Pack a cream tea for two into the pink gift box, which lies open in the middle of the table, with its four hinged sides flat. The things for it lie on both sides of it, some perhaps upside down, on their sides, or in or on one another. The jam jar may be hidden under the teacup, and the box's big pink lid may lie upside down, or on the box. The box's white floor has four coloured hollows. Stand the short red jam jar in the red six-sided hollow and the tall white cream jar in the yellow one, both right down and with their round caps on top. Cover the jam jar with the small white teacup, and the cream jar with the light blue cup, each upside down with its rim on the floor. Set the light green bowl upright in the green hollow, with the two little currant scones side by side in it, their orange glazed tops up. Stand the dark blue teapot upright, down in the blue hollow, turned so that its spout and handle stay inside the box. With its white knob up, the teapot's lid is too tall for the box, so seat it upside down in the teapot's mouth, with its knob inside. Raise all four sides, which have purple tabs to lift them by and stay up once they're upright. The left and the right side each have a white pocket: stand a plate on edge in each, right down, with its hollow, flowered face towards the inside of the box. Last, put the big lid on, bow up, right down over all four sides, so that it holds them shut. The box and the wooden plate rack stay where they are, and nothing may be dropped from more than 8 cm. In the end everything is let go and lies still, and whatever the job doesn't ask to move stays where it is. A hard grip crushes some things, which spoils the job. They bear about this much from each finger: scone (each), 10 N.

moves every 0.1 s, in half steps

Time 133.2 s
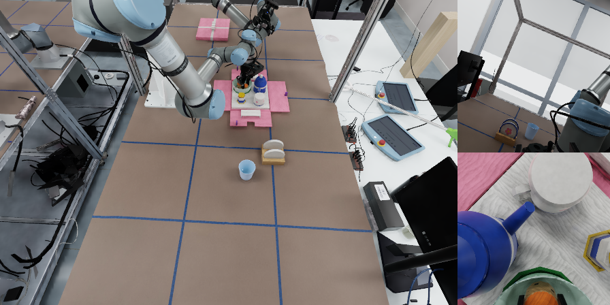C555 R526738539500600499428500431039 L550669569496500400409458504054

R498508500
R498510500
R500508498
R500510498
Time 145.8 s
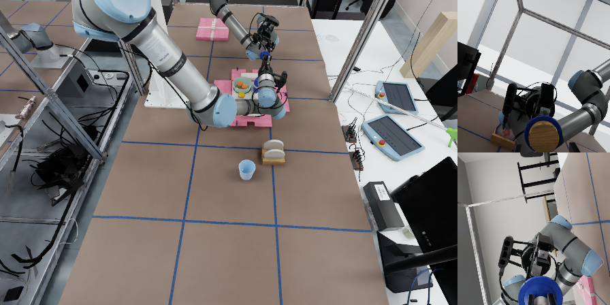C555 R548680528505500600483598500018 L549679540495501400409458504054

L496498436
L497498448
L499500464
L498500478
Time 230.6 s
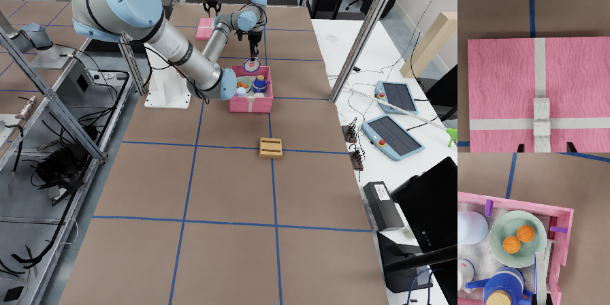C555 R535704555500600502490498600012 L469723723500600500400500504049

R489574549500536500490
R495558527500520500490
R497536514500510500490
R499522506
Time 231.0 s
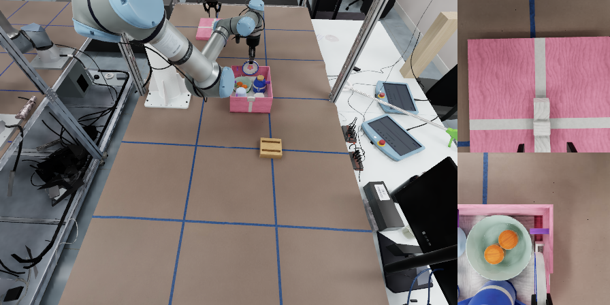C555 R534712560500600502502498600012 L469723723500600500400500504049

R500510504
R500504502
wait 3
R500500504
R500502504
R503506508
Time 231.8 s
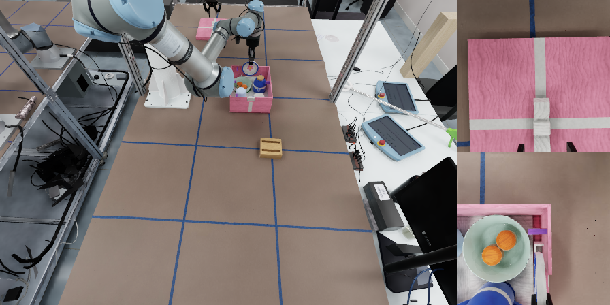C555 R534713560500600502503498600012 L469723723500600500400500504049

R503510512
R503512510
R501514508
R500514504
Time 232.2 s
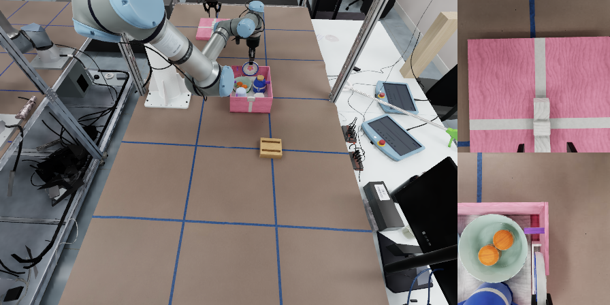C555 R534714561500600502503498600012 L469723723500600500400500504049

R500514502
R500518500
R500522500
R500526500
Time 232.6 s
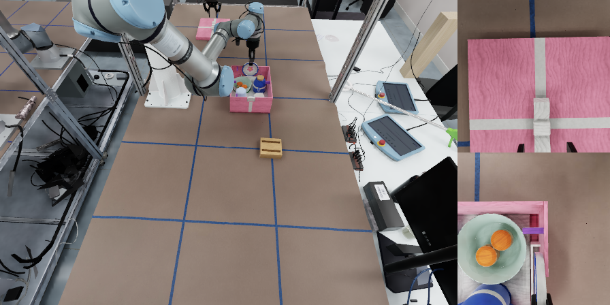C555 R534716562500600502503498600012 L469723723500600500400500504049

R500530498
R500532498
R500534496
R500534496
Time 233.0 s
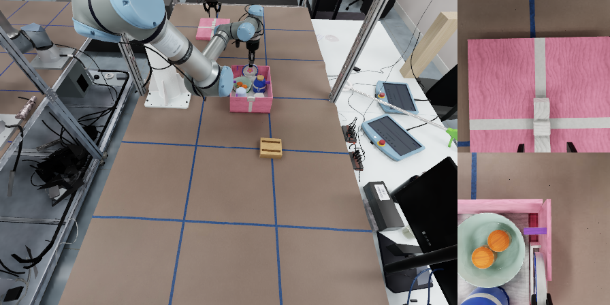C555 R534719562500600502502498600012 L469723723500600500400500504049

R500534496
R500534496
R500532496
R500526496
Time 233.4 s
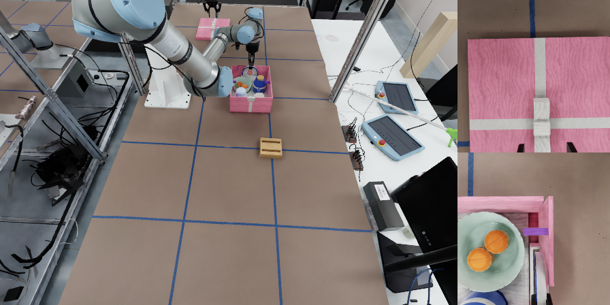C555 R534723562500600502502498600012 L469723723500600500400500504049

R500522496
R500516496
R500512496
R499510494
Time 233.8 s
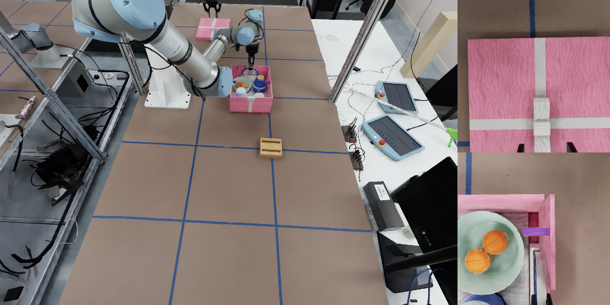C555 R534724562500600502502498600012 L469723723500600500400500504049

R499508494
R500506496
R500504496
hold
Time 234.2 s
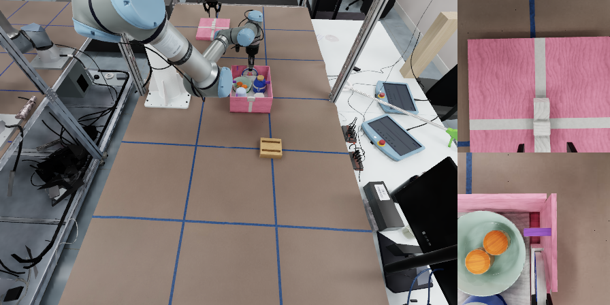C555 R534725562500600502502498600012 L469723723500600500400500504049

hold
hold
R500498498
R500498496
R499498494
